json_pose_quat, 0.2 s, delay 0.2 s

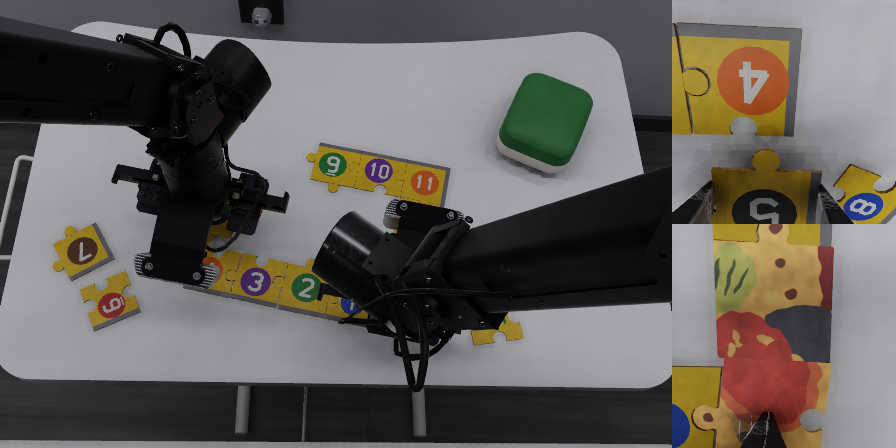R 213 -72 14, 28 -3 -96, -19 -98 -2, 0. L 309 134 32, 3 3 -100, 19 98 3, 50. Camera -12 10 711, 42 -2 -91, 0 -100 2
{"right": {"position": [0.213, -0.072, 0.014], "rotation": [0.003, 0.985, -0.098, 0.145], "gripper": 0.000}, "left": {"position": [0.309, 0.134, 0.032], "rotation": [0.012, 0.096, 0.995, 0.016], "gripper": 0.050}}

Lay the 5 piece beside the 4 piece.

{"right": {"position": [0.207, -0.079, 0.005], "rotation": [0.010, 0.986, -0.103, 0.128]}, "left": {"position": [0.302, 0.126, 0.021], "rotation": [0.003, 0.105, 0.994, 0.008], "gripper": 0.040}}
